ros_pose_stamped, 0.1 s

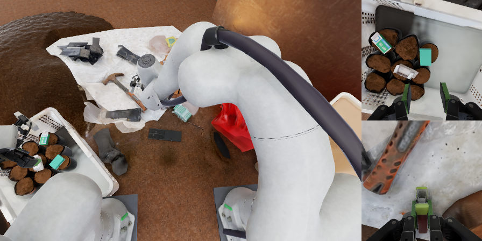R 566 77 17, 8 -1 -100, 98 -17 9, 18. L 224 500 242, 0 0 -100, -57 -82 0, 52. Camera 69 15 883, 38 -7 -92, -8 -100 5
right_pose: {position: {x: 0.5662, y: 0.0767, z: 0.0166}, orientation: {x: 0.766, y: 0.641, z: 0.029, w: 0.032}}
right_gripper: {position: 0.0176}
left_pose: {position: {x: 0.2238, y: 0.5004, z: 0.2424}, orientation: {x: 0.955, y: -0.297, z: 0.001, w: 0.001}}
left_gripper: {position: 0.0516}

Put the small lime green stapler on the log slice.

right_pose: {position: {x: 0.5651, y: 0.0757, z: 0.0536}, orientation: {x: 0.767, y: 0.641, z: 0.027, w: 0.031}}
right_gripper: {position: 0.0000}
left_pose: {position: {x: 0.2241, y: 0.5004, z: 0.2425}, orientation: {x: 0.955, y: -0.298, z: 0.001, w: 0.001}}
left_gripper: {position: 0.0518}
